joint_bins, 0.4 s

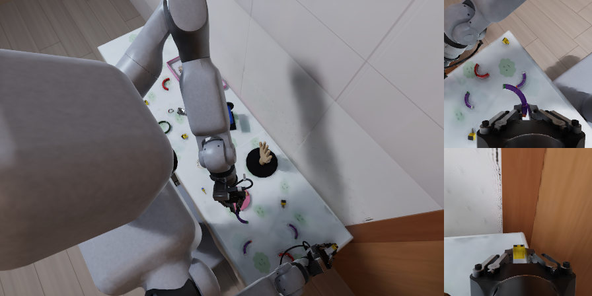R joints -82 69 40 95 21 -19 1, 480 -425 58, 84 -15 -52, -14 -99 5, 18. L joints -52 -77 99 -129 -67 23 2, 213 -112 227, -5 -46 -89, -82 53 -23, 9. Camera 107 -174 1105, 21 31 -93, 83 -56 0

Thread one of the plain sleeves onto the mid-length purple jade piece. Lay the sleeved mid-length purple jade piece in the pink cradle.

107 82 106 141 78 130 162 0 128 128 128 128 128 128 128 0
